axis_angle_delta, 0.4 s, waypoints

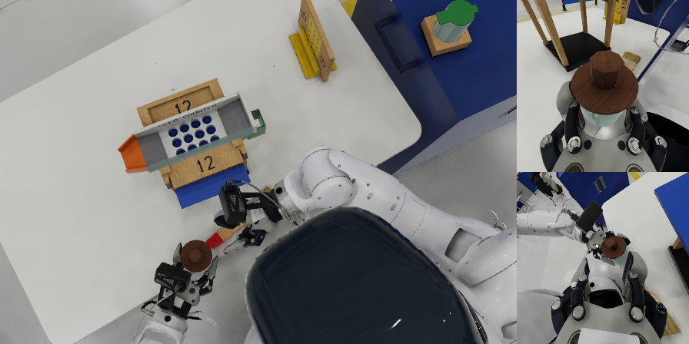R 308 50 177, 9 91 -41, 86 -28 -42, 60. L 322 114 62, 54 -81 -21, -82 -57 6, 76. Camera 195 47 1314, 16 -11 -98, -56 -83 0

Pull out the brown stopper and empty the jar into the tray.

right position: 0.0 1.3 -0.6; rotation: -0.60 -0.54 0.59 12.9; gripper: 6.0
left position: 0.0 0.0 0.0; rotation: -0.10 -0.50 0.86 0.1; gripper: 3.5
